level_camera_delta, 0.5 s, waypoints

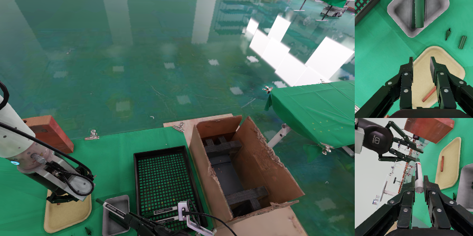R -103 569 83, -91 9 41, 23 92 31, 13. L -272 589 154, 10 99 -5, -43 0 -90, 26. Camera 778, 6 75 65, 100 -7 0

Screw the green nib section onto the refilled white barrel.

R500499501500500500487 L480640417507524511500
